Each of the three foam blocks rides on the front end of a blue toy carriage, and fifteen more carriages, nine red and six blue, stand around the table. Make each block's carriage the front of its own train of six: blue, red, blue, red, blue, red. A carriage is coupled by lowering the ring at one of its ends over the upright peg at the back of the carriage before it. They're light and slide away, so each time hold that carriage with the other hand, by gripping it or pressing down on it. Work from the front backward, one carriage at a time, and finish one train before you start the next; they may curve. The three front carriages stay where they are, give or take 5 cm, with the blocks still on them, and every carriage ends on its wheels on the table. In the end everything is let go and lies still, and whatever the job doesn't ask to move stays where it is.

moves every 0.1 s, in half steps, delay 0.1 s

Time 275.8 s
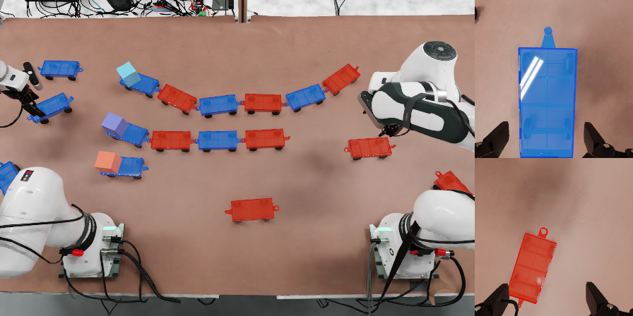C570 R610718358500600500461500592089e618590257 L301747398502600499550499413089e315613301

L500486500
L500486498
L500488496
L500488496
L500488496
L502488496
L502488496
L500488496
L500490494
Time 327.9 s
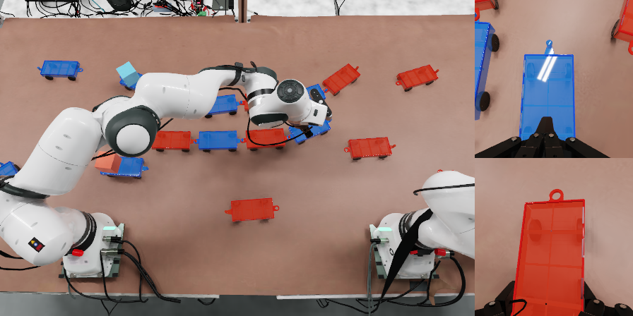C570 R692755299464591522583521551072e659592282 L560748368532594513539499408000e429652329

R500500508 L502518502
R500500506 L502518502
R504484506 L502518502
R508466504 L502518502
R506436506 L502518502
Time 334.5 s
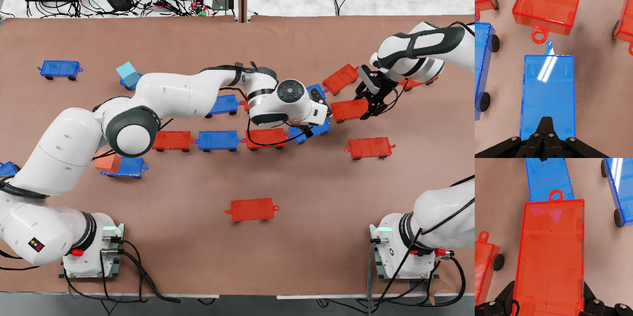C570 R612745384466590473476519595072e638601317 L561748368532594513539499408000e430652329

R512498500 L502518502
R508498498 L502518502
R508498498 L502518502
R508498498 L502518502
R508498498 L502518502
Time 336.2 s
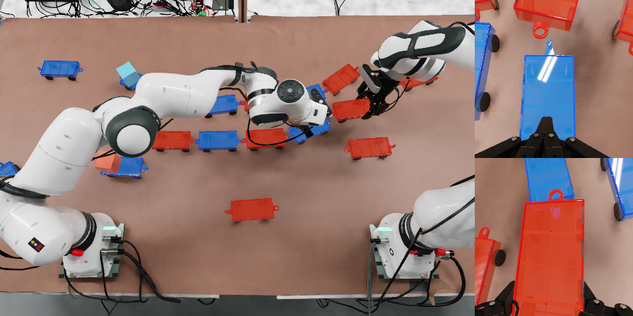C570 R613745385467590473477521595072e639601317 L561748368532594513539499408000e430652329

R506508492 L502518502
R514514484 L502518502
R512520484 L502518502
R510522486 L502518502
R504522490 L502518502
R502522494 L502518502
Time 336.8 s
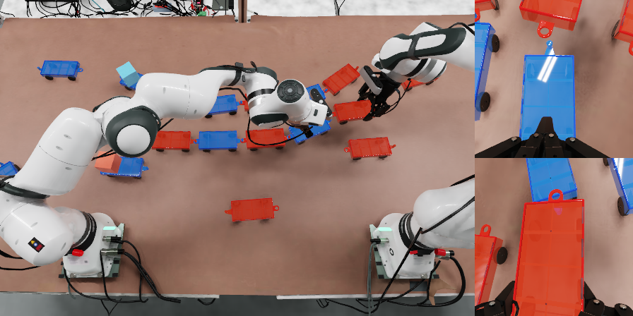C570 R614746383467590471478522595072e639602318 L561748368532594513539499408000e430652329

R502520496 L502518502
R502520498 L502518502
R502518498 L502518502
R502516498 L502518502
R502516498 L502518502
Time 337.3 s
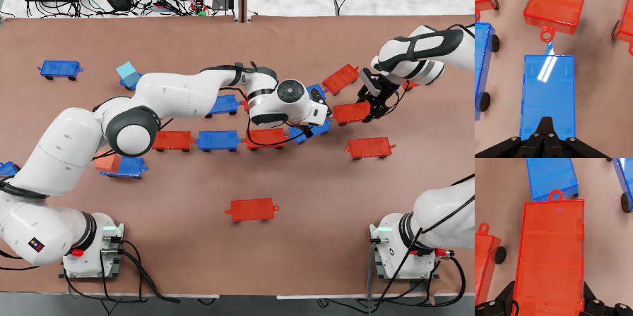C570 R615749383467590471478523595072e640603319 L561748368532594513539499408000e430652329

R502514500506498500490 L502518502
R502514500506498500490 L502518502
R500514498 L502518502
R500514498 L502518502
R500516496 L502518502
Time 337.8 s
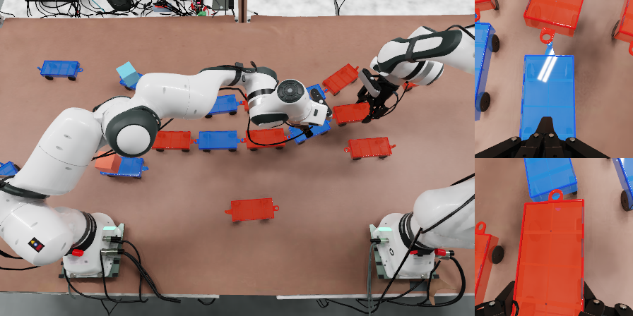C570 R615750383467590471479523595072e640603320 L561748368532594513539499408000e430652329

R500516496 L502518502
R500516496 L502518502
R500514498 L502518502
R500514498 L502518502
R500512498504496502490 L502518502
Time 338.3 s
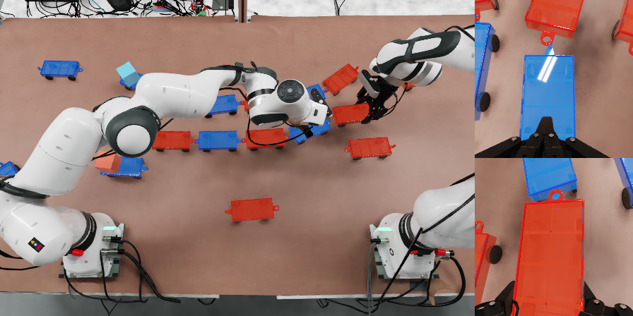C570 R615751383467590471479523595072e640604320 L561748368532594513539499408000e430652329

R500512498504496502490 L502518502
R500512498506496502490 L502518502
R500512500506496502490 L502518502
R500512500506496502490 L502518502
R500512500506496502490 L502518502
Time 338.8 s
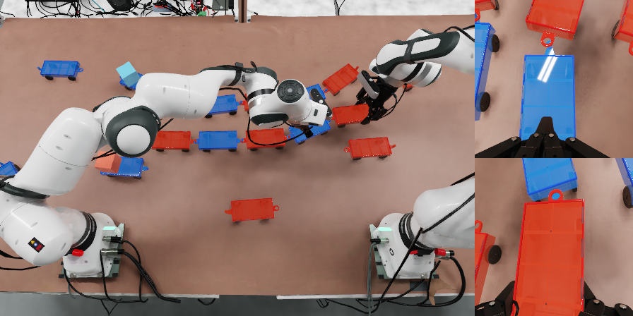C570 R615752383467590471479523595072e640604321 L561748368532594513539499408000e430652329

R500512500506496502490 L502518502
R500510500506496502490 L502518502
R500510500506496502490 L502518502
R500512500506496502490 L502518502
R500512500506496502490 L502518502
R500514498506496502490 L502518502
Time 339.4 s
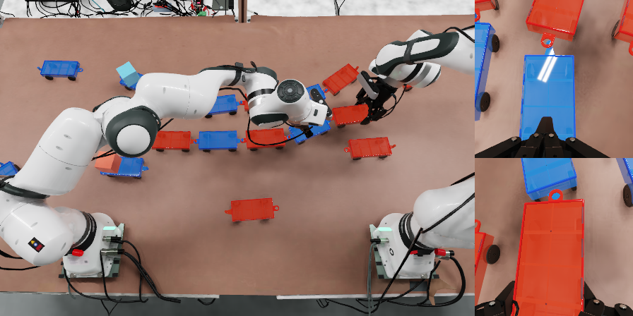C570 R615753383467590471479523595072e640605321 L561748368532594513539499408000e430652329

R500514498506496502490 L502518502
R500516498506496502490 L502518502
R500518498506496502490 L502518502
R500520498504496502490 L502518502
R500518498504496502490 L502518502
R500516500506496502490 L502518502
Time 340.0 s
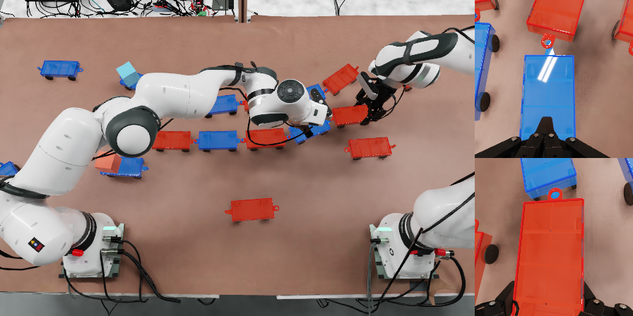C570 R615754383467590471479523595072e640605322 L561748369532594513539499408000e430652329

R500514502506496502490 L502518502
R500512502506496502490 L502518502
R500512502506496500490 L500518500
R500512502506496500490 L500520500
R500512502506496500490 L500518500
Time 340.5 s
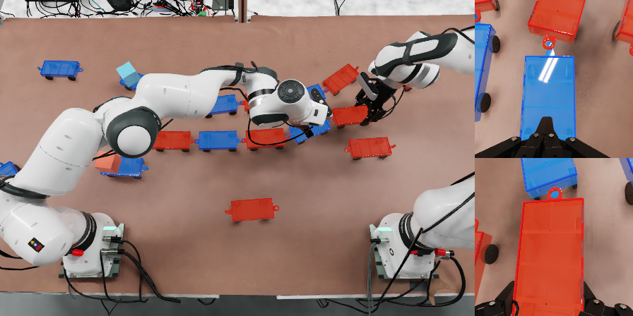C570 R615754382467590471479523595072e641605322 L561748369532594513539500408000e430652329

R500512502506496502490 L500518500
R500512502506496502490 L500518500
R500512500 L500518500
R500508498 L500518498
R500504498 L500518498
R498502496 L498518498
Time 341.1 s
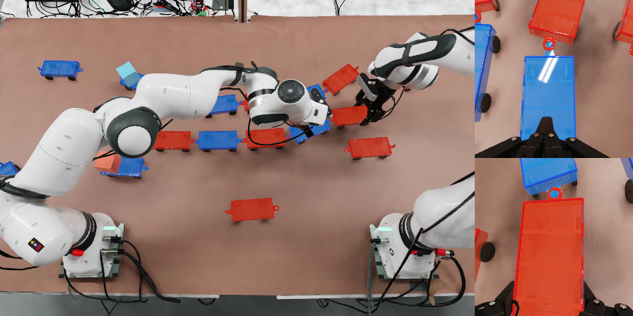C570 R615755383467590472478521595072e641606323 L561748369532594513539500408000e430653329

R498500496 L498518498
R498500496 L498518498
R498500496 L498518498
R498500496 L498518498
R498500496 L498518498
R498500496 L498518498
R498502496 L498518498
R498502496 L498518498
R500500498502500498490 L498518498
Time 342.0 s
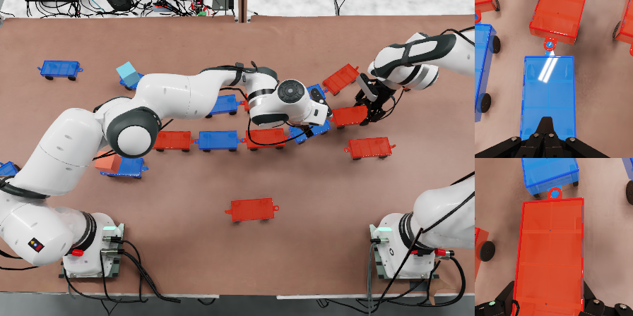C570 R615755383467590472477521595072e641606323 L561748369532594513539500408000e430653329

L498518498
R500500500502502492490 L498518498
R502500500504502490490 L498518498
R502500500504502488490 L498518498
R502500500502502488490 L498518498
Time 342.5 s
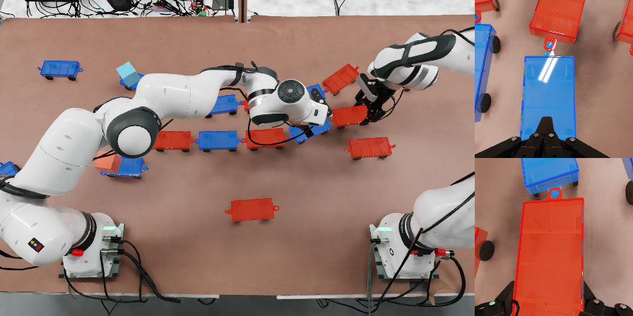C570 R615755383468591473477520595072e640605322 L561748369532594513539500408000e430653329

R502500498500502490490 L498518498
R502498498500502492490 L498518498
R502498498500502492490 L498518498
R502498498500504492490 L498518498
R502498498498504492490 L498518498
R502498496498504492490 L498518498
R502498496498504492490 L498518498
R502498496498504492490 L498518498
R502498496498504494490 L498518498
R502498496498504494490 L498518498
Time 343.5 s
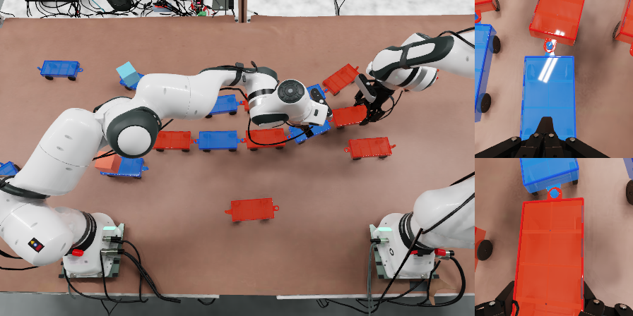C570 R615755383470592474477519595072e640605322 L561748369532594513539500408000e430653329

R502498496498504494490 L498518498
R502498496498504494490 L498518498
R502498496498504494490 L498518498
R502498496498502494517 L498518498
R502498496500502494517 L498518498
R502498498500500496517 L498518498
R502496498500500498514 L498518498
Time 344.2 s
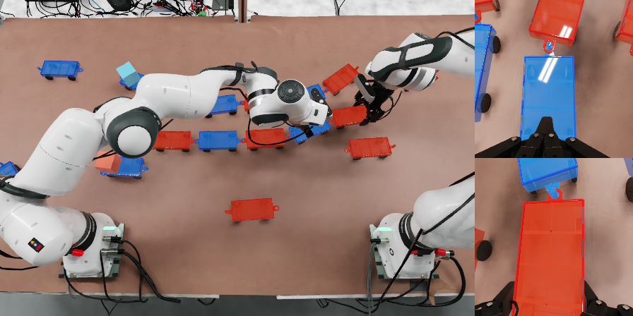C570 R615756383472592474478520596082e639605322 L561748369532594513539500408000e430653329

R504494498 L498518498
R504494500 L498518498
R504494500 L498518498
R504492500 L498518498
R502492500 L498518498
R502492500 L498518498
R502492500 L498518498
R502478504 L498504498
R502464506 L498490498
R500434512 L488462498498500502500
R498408514 L480436498496502502500
R484408516498506500500 L462430501494504504500
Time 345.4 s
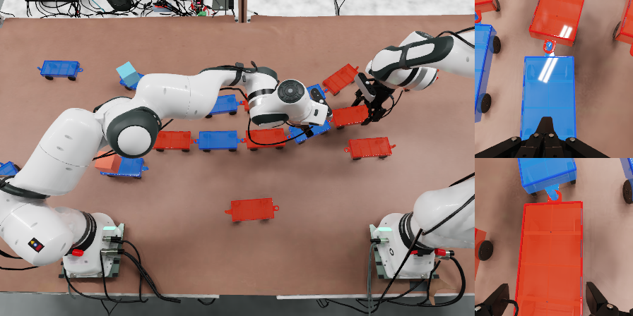C570 R615753384472593475478519596088e638603320 L561748369532594513539500408000e429652329

R474420516498508500500 L448428499492506504500
R464440515498510502500 L436438493492508506500
R462458511496510502500 L434450485492508506500
R464468511496510504500 L440460479492508508500
R468474509496508506500 L450464475492510506500
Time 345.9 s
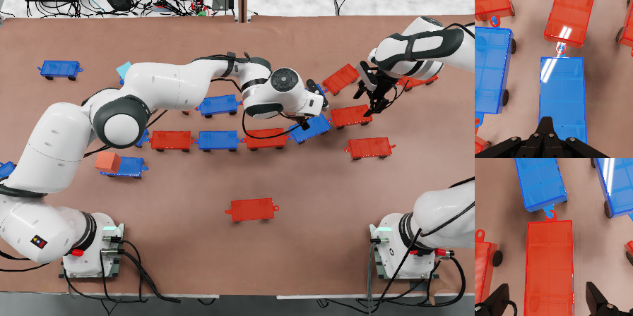C570 R612741386474594477483519597088e636599314 L556741373533594512539498408000e425647332

R470474511496508506500 L458466473492510506500
R470472511496508506500 L462464473492508504500
R468470513498508508500 L462464475490508504500
R468468513498508508500 L462464477490508504500
R472472508498506508500 L466464479492508504500
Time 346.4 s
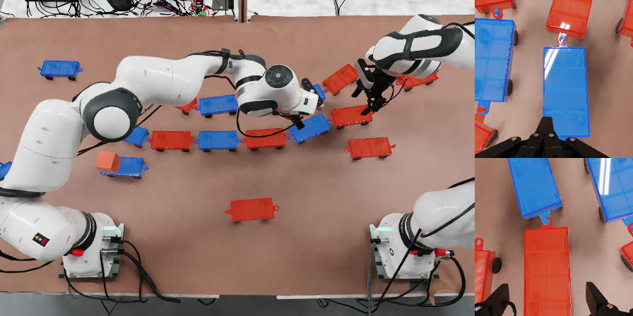C570 R610740387474594478486519597088e636598313 L551740372532594510538497407000e421643334

R476476506496506508500 L472468478494506504500
R478480506496504508500 L476470476494506504500
R480482504496504508500 L480470474494506504500
R480482506496504508500 L482470476494506502500
R480482506496504508500 L482470478494506502500
